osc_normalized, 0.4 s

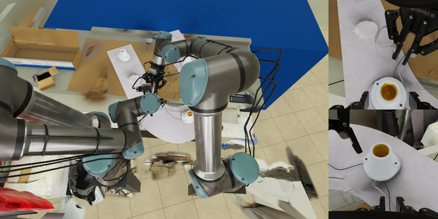R 436 110 44, -47 18 -87, 35 94 0, 21. L 334 123 83, 49 10 -87, 21 -98 0, 66. Camera -144 39 942, 46 0 -89, 5 -100 2

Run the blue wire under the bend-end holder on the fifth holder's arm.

[-0.004, 0.001, -0.031, 0.000, 0.000, 0.000, 0.54, 0.019, 0.004, -0.035, 0.000, 0.000, 0.000, -0.51]
